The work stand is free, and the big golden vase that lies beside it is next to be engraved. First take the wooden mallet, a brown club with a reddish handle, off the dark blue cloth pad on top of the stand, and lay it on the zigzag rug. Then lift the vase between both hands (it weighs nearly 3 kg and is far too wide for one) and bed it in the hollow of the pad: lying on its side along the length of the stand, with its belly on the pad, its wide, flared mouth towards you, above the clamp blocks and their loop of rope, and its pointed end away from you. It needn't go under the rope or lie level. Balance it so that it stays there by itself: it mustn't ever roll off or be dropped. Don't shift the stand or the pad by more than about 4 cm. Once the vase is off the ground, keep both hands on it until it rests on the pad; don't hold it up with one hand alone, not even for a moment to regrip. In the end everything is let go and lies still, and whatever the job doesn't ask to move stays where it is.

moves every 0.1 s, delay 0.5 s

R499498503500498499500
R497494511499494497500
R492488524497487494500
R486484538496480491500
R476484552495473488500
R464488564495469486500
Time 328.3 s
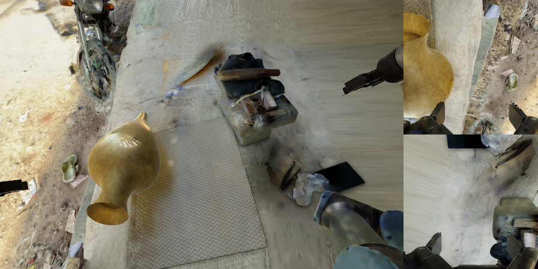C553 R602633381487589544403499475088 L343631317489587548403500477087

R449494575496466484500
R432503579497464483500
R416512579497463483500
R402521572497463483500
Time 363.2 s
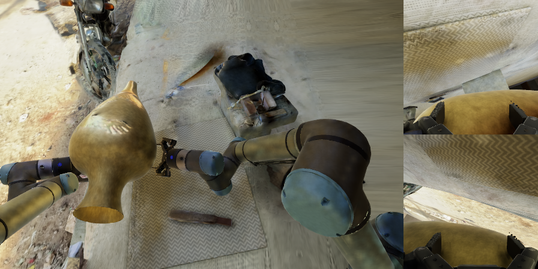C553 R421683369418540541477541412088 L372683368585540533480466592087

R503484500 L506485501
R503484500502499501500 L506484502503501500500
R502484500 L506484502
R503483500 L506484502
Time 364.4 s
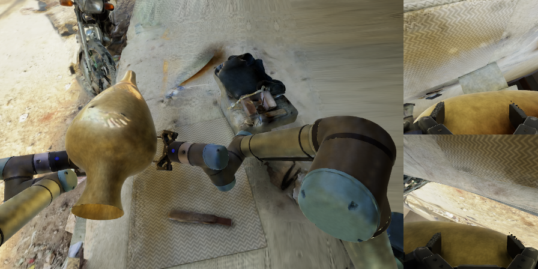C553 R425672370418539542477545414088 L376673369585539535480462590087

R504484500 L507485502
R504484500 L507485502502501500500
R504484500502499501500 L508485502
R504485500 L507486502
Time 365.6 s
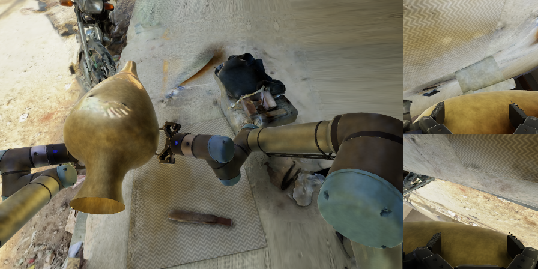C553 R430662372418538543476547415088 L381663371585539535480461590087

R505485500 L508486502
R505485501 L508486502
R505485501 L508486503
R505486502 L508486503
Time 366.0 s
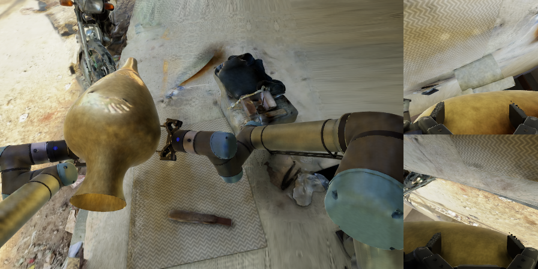C553 R432659373418538543476546415088 L383660372585539535480461590087

R506486502 L509486503
R505486502 L509486502
R506486502 L509486502
R506486502 L509486503502500499500
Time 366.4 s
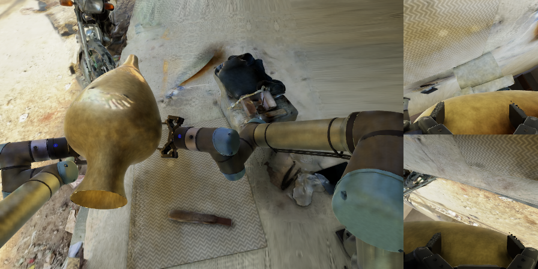C553 R434657373418538543476546415088 L385658373585539536480461590087

R506486502501498501500 L509486503
R506486502 L509487503
R506487502 L508488503
R506487502 L509487503
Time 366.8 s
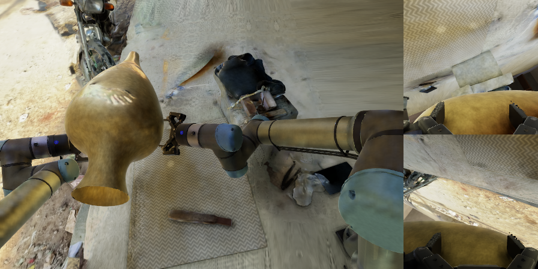C553 R437654375418538543476546415088 L387655374585539536480461590087

R506487502 L509487503
R506487502 L509487503
R506487502 L509487503
R506487503 L509487503502500500500
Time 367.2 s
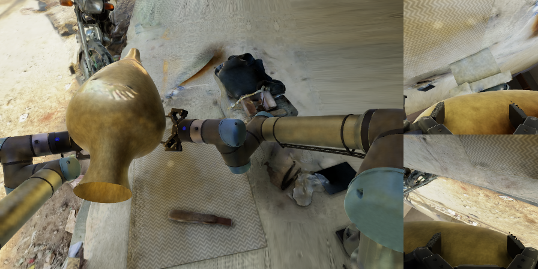C553 R439651376418538542477546414088 L390652375585538536480460589087

R506487503 L509487503
R507487503 L509487504
R507487503 L510488503
R507488504501499501500 L510488503501500500500
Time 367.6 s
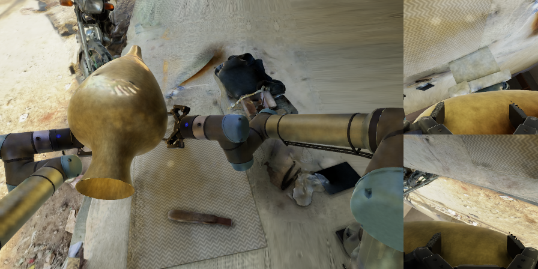C553 R441649377418538542477546414088 L392650377585538536480460589087

R506488504 L509489503
R507487504 L510488504
R507488503501498501500 L510488504
R507488503 L510489504
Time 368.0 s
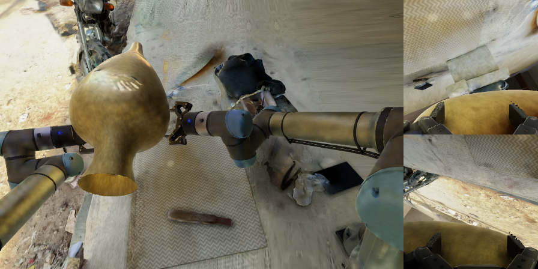C553 R444646379417538542477546414088 L395647378585538537479460589087

R507489503 L509490504501500500500
R506489503 L509490504
R507489504 L510490504
R506489503 L509490504502500499500
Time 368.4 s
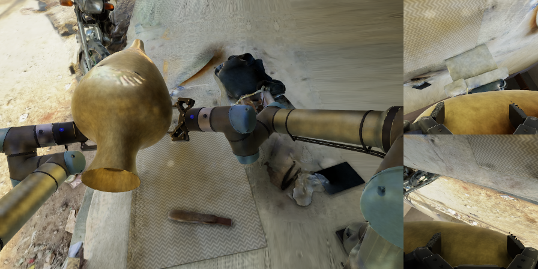C553 R446644381417538542478546414088 L397645380585538537479460589087

R504490501 L507492502
R504491501 L507493502
R504491502 L507493502
R505491502 L507492502
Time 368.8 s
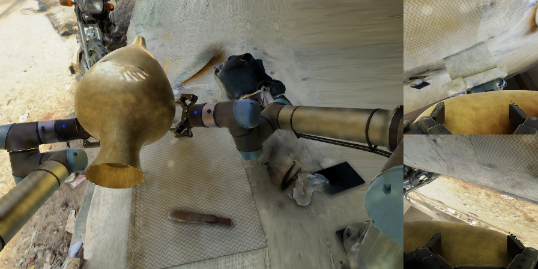C553 R449642383417537541479546414088 L400643381584538538478460589087

R504491502501499500500 L507493502501500500500
R504491501 L506493502
R504491502 L506493502
R502490501 L505492502
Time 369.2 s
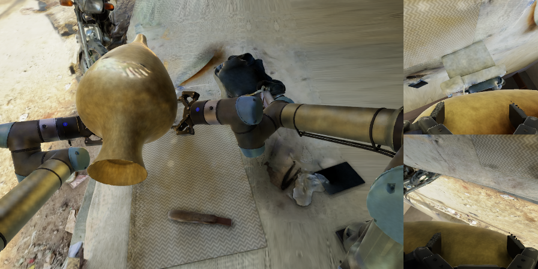C553 R450641384417537541479546414088 L401642382584538539478460589087

R502492501 L505494502
R502491501501499501500 L505494502
R502491500 L505494501
R502491500 L505494501
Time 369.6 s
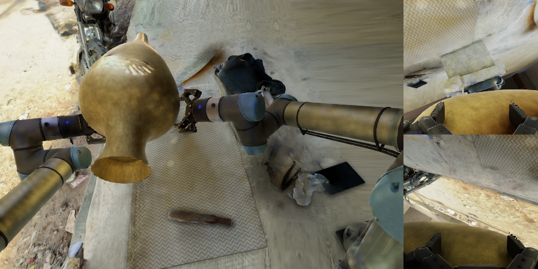C553 R452640385417538540479546414088 L403641383584538539477460589087

R502492500 L505494501
R502492500 L505494501
R501493499 L504495500
R501492499 L504495500
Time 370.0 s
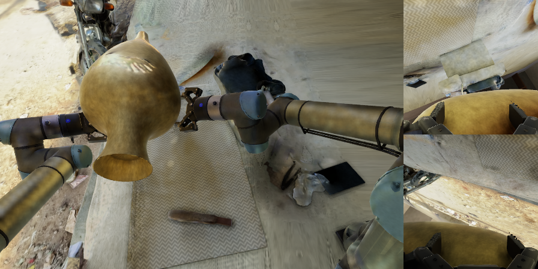C553 R453640386417538540480546414088 L404640384584538539477460589087

R501493500 L504495501501500500500
R502492500 L505494501
R502492500 L505494501
R502492500501498501500 L505494500
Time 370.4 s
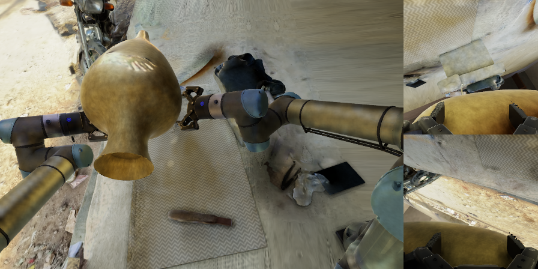C553 R454639387417538540480546414088 L405640384584538539477460589087

R502493500 L504494500
R502493500 L504494501
R501493499 L504494501
R501493499 L503495500
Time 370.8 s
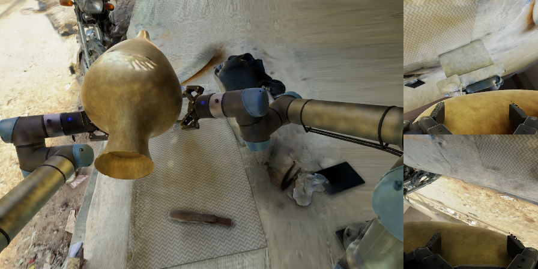C553 R455639387417538540480546414088 L406640385584538539477460589087

R500494499 L503495500
R499494498 L502495499
R499494499 L502495499
R499494498 L502496499
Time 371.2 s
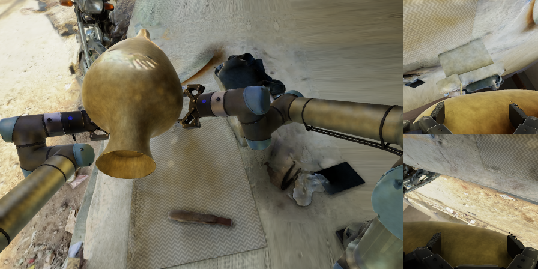C553 R456638388416538539481546413088 L406639385584538539477460588087

R499494498 L502496499
R499494498 L502496499
R499494498 L502496499
R499494498 L502496499
R499494498 L502495499
R499494498 L502496499
R499494498 L502496499
R499494498 L502496499
R500494499 L503495500
R501493500 L504495500
R503492501 L506494502
R504491502 L507493502501500499500
R506490503 L509492503
R506491504 L509492503
R507491504 L510493505501500500500
R507491504501499501500 L510492505
R508490504 L510492504
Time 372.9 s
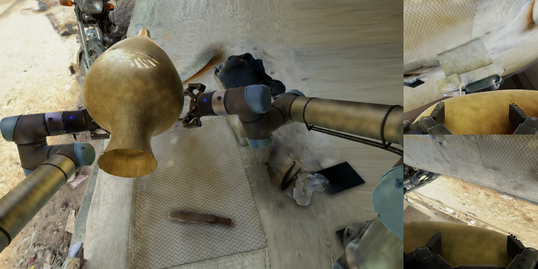C553 R456638389416538539481546413088 L407639386584538540476460588087

R507490504 L510492504501500500500
R508491504501498501500 L510493504
R508491505 L510493505
R508491505 L510493504501500499500
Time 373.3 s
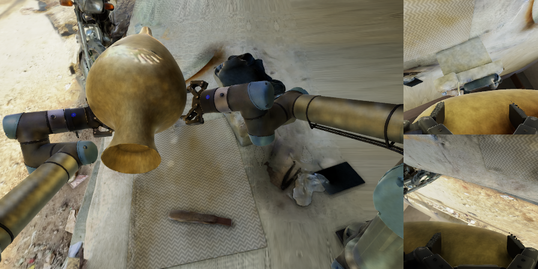C553 R459637391416538539481546413088 L410637388583538540476460588087

R507491504 L510493505
R507491504 L510493504
R507491504501499500500 L510493505501500500500
R508491505 L510493504
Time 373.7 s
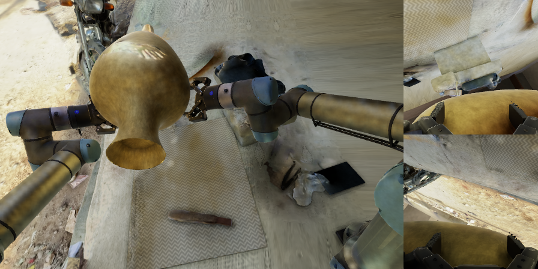C553 R462636393415538538482546413088 L413636389583538541475460588087

R508491505 L510493505
R507490504502498501500 L510493504502499500500
R507491505 L510493505
R507491505 L510493504
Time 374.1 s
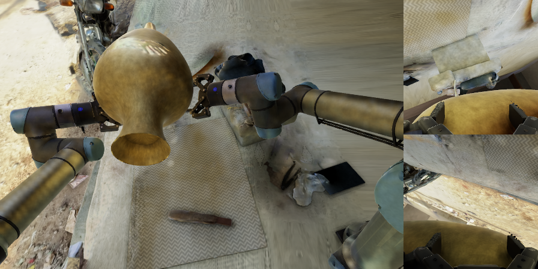C553 R464635395415538537482546413088 L415635391583538541474460588087

R506491504 L510492504
R507490504 L510493504
R507490504501498500500 L510494504
R507491504 L510494504501500499500
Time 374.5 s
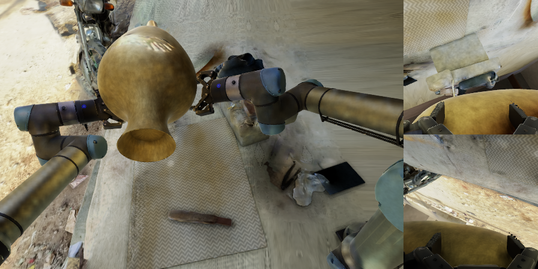C553 R467634397415538537483546413088 L418635393582538542474460588087

R507491504 L510494504
R507491504 L510493505
R507491505 L510493505
R507492505 L510494505501499500500
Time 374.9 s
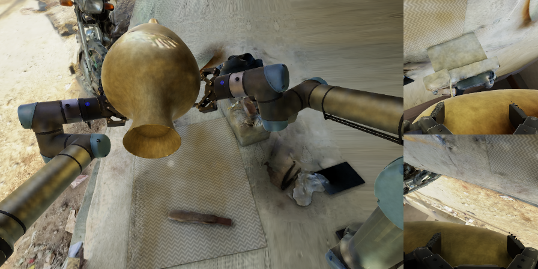C553 R470633399415538536484546413088 L421634395582538543473460587087

R506491505502498501500 L510494504
R507491504 L510494504
R506491504 L510494504
R507493504 L510494504
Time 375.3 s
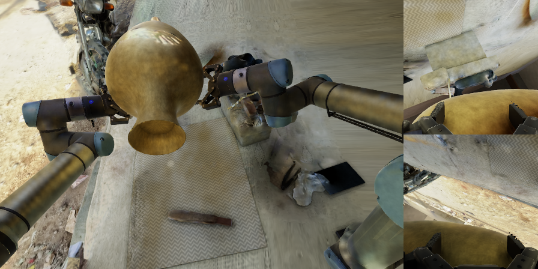C553 R473632402415538535485546413088 L424633397582537544472460587087

R506493504 L510494504502500499500
R507492504 L510493504
R507492504502498500500 L510494504
R507492505 L510494504
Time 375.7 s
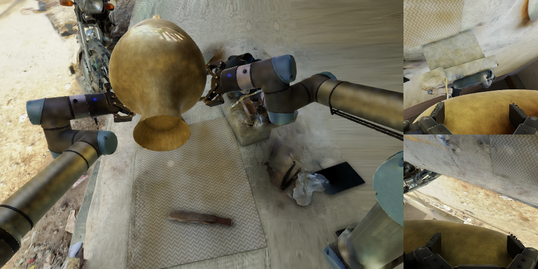C553 R475632404414538534486547413088 L426633399581538545471460587087

R506492505 L510495504501500499500
R506492504 L510494504
R506493504 L510494504502499499500
R507492504 L510494504
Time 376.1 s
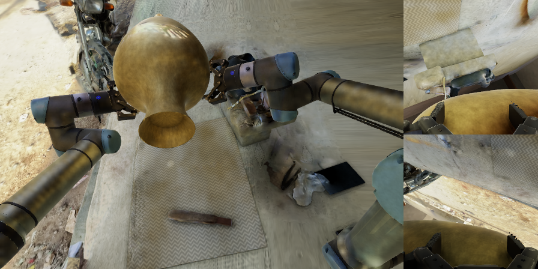C553 R478631406414538534486547413088 L429632401581537545470459586087

R506492504 L510495504
R506492504502498500500 L510495504
R506492504 L510494504
R507492504 L510494504
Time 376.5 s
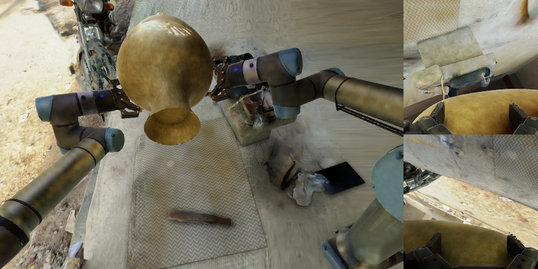C553 R480631408414538533487547413088 L431632402581537546469460586087

R506493504 L510495504501500500500
R506492504 L510495504
R506492504 L510495504
R507493504502498501500 L511495504502500499500
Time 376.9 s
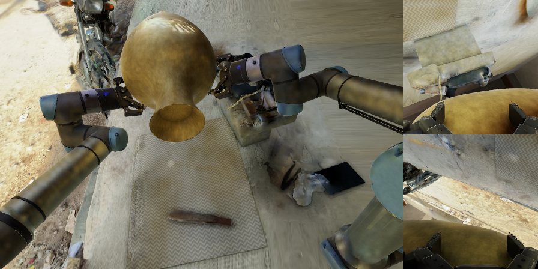C553 R483631411414538533488548413088 L434632404581536547469459585087

R507493504 L511495503
R506493504 L510495503
R506495505 L509495504
R506494505 L510495504501500500500
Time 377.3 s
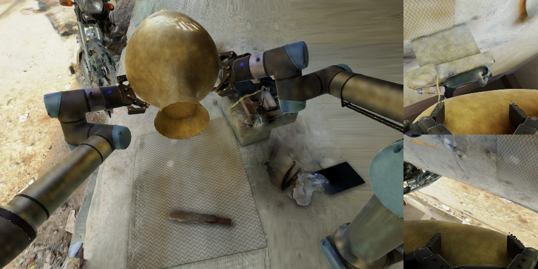C553 R486630413414538533488548413088 L437632406580536548468459585087

R507494505 L510495504
R506494505502499500500 L510495503502499499500
R506494505 L511495503
R506494504 L510495504
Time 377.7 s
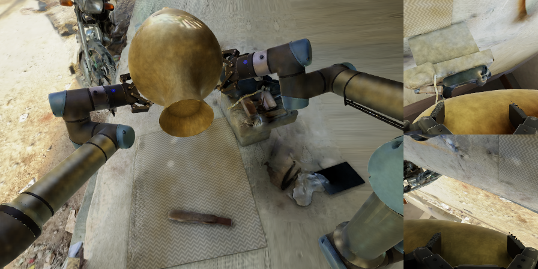C553 R488630414413538532489549413088 L439632408580535548467458585087

R506495504501498500500 L510497504
R506495504 L510496504
R506494504 L510495503
R506495504 L510495503
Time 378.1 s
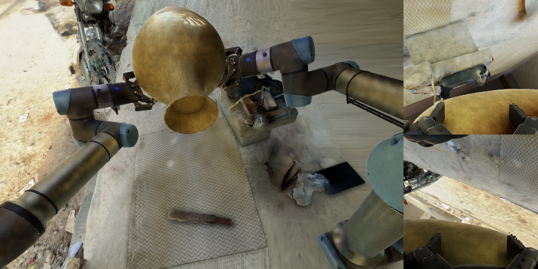C553 R491630417413538532490549414088 L442632410580535550466458584087

R506495504 L510495503502500500500
R506495505 L510496504
R506495504502499500500 L510495503
R503495503 L508495502
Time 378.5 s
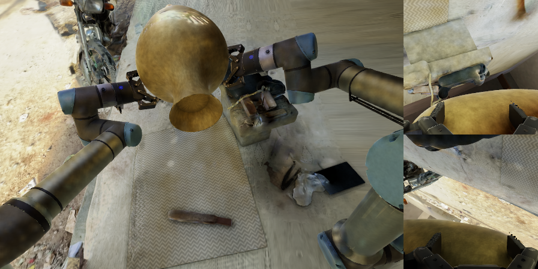C553 R494629419413538531491550414088 L445632412579535550466457584087

R503495502 L507495501
R503494502 L507495502
R504494502 L508495501501500499500
R503494502 L507495501
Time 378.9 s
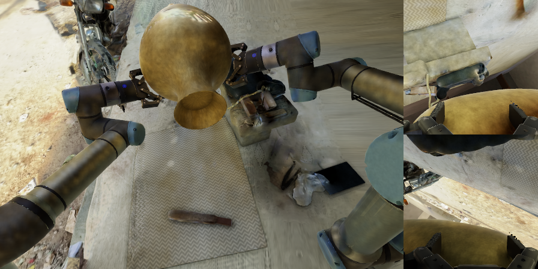C553 R496629421413538531491550414088 L447632413579535551466457583087

R502495502 L507495501
R502495502501498501500 L507496501
R502495501 L507495501
R502494500 L506495500
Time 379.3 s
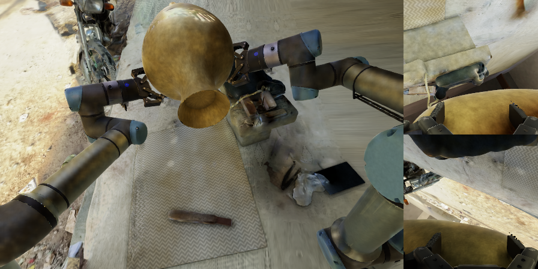C553 R498630422413538531492550414088 L449632415579534551465457583087

R501495500 L506496501
R501495500 L506496500
R501494500 L505495500502500499500
R501495500 L505495500
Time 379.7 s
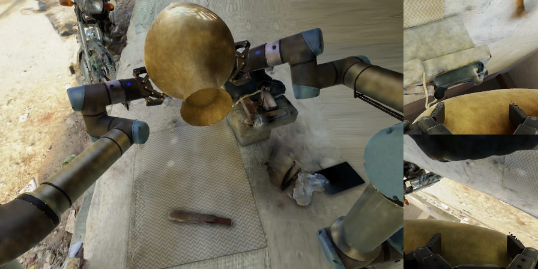C553 R499630424413538530492550414088 L450632415579534551465457583087

R501495501 L505495500
R501495501 L505497500
R501495501 L505495500
R501495500 L506495500
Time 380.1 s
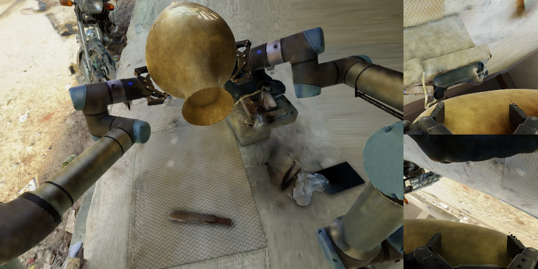C553 R500630424413538530492550414088 L451632416579534551465457583087

R501495500 L506495500
R501495500502499500500 L506495500
R501495500 L505495500
R501494500 L505495500
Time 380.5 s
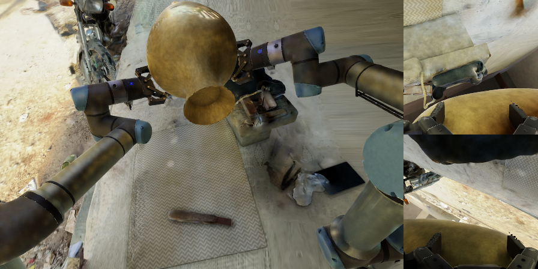C553 R501630425412538530492550414088 L452632417579533552464456582087

R500494499 L504495499
R499494499 L503495499
R498494498 L503495498
R499494498 L503495498
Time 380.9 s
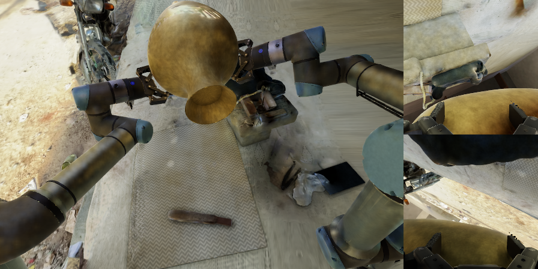C553 R502630425413538530493551414088 L453632417579533552464456582087

R499495498 L503495498
R499495498 L503495498
R498494498 L503495498
R498494498 L503495498
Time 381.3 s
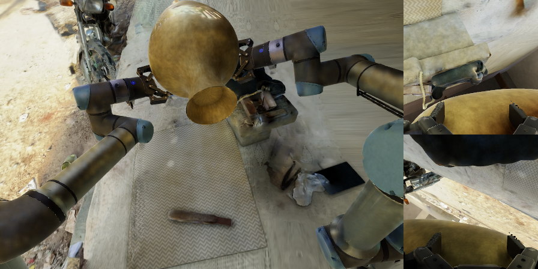C553 R502630426413538530493551414088 L453632417579533552464456582087

R499494498 L503495498
R499495498 L503495498
R499495498 L503495498
R498495498 L503495498
R498494498 L503495498
R499494499 L504495499
R500495500 L505495499
R502495501 L506495501
R503495502 L507495501
R505495503 L509495502502500500500
R505495503 L509496502
R506495504502499500500 L510496503
R505495504 L510495503
R506495504 L511495503
R506495503 L510495503501500499500
R506495504 L510496503
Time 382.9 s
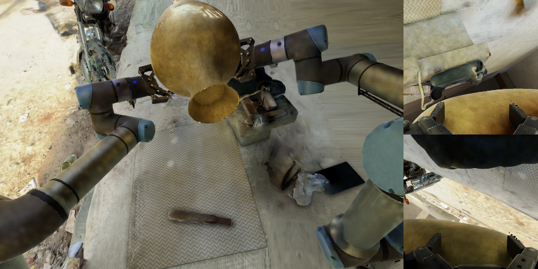C553 R504630427413538530493551414088 L455633419578533553464456582087

R505494504502498501500 L510495503
R505495504 L510495503502500500500
R506495504 L510495503
R506496503 L510496503
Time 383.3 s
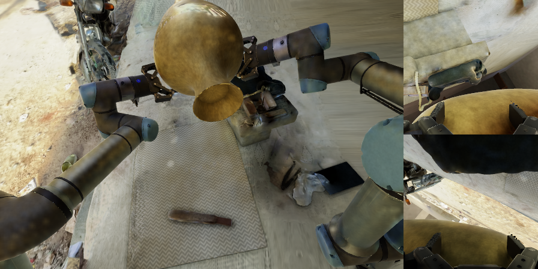C553 R506630429413538530493552415088 L457633420578533553464455582087

R506495504 L510495503502501499500
R505495504 L510496503
R505495504502499500500 L510495503
R506496503 L510495503502500499500
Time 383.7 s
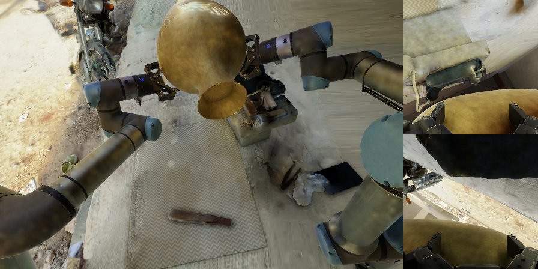C553 R509630431412538529494553415088 L460633422578533554463455581087

R506496503 L511495503
R506495503 L510495503
R505495504 L510495503
R505495504 L510495503
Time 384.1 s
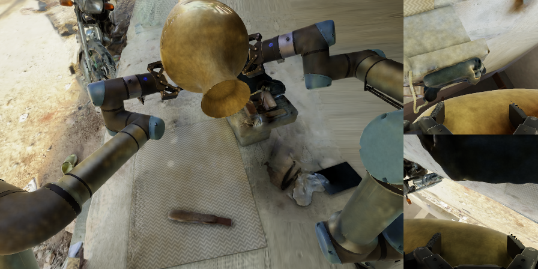C553 R511630433412538529494553415088 L462633424578532554463454581087

R505496504502499501500 L510496503502500500500
R506495503 L510495503
R506495503 L510496502
R506496503 L510495503
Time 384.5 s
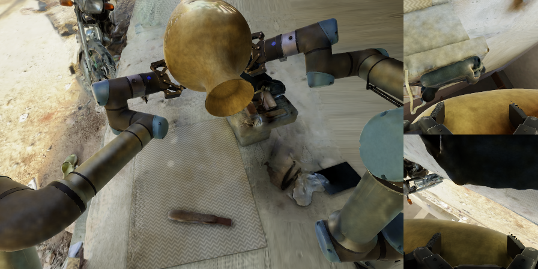C553 R514630434412538530495554416088 L465634425578531555462454580087

R505495504502499500500 L510496503
R505496504 L510495503502500499500
R505495503 L510496502
R505496503 L510495502
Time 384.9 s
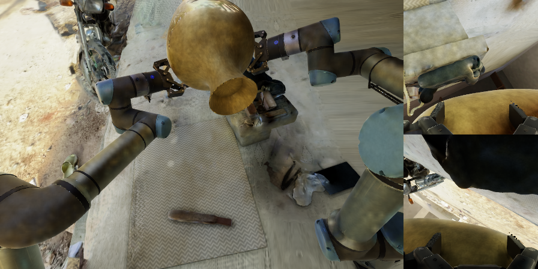C553 R517630436412537530495554416088 L468634427577531555462453580087

R505495503 L510495503
R505495503 L510495503
R506495503502499501500 L510495502
R505496503 L510495502502501500500
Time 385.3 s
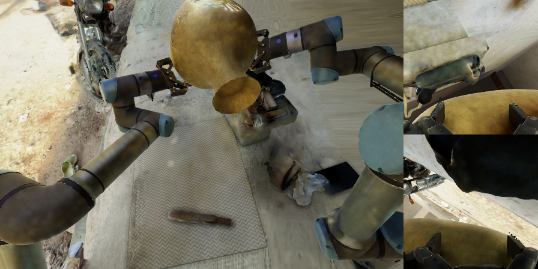C553 R519630438412537530495555417088 L470634429577531556461453579087

R505496503 L510495502
R505496503 L509495503
R505495503 L510495502
R506496503502499500500 L510496502
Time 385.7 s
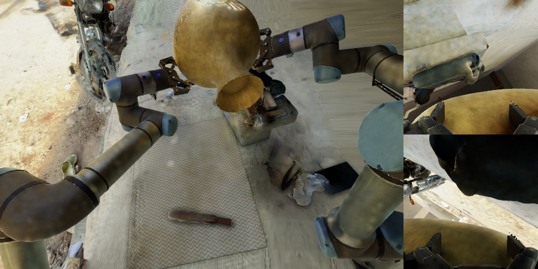C553 R521631439412537530495555417088 L473634430577530556461452579087

R506496503 L510496502502500499500
R506496503 L510496502
R505495503 L509494503
R505495503 L509495503
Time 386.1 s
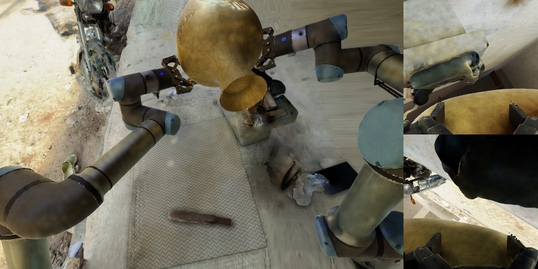C553 R524631441412537530496556417088 L475635432577530556462452579087

R505496503 L509495503
R505496503 L509496502
R505496503502500501500 L510495502
R505496503 L509495502502501500500
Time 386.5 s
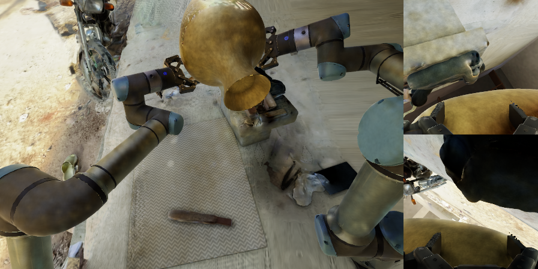C553 R526631442412537530496557418088 L478635433577529557461451578087

R505496502 L510495502
R505497502 L510496502
R506496502 L510496502
R505496503 L510496502
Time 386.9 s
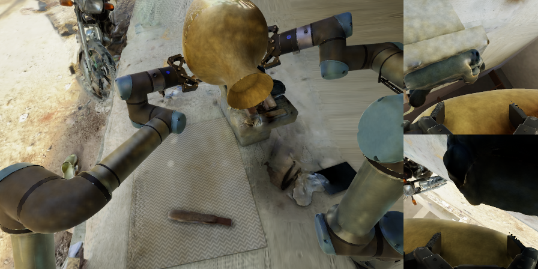C553 R528631444412537530496557418088 L480636434577529557461451578087

R505496503502499500500 L510496502
R505496503 L509496502502500499500
R505495502 L510495502
R505496502 L509494502
